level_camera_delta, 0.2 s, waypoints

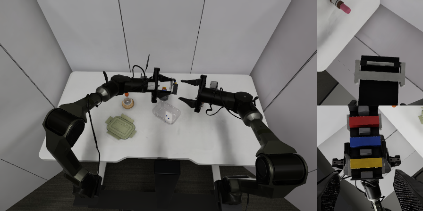R 97 582 465, -88 20 42, -11 79 -60, 61. L 53 607 507, 96 24 16, 10 -80 59, 44. Camera 910, 0 83 56, 100 0 0

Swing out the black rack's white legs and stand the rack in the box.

R489505510501501499501 L500500500500500500487
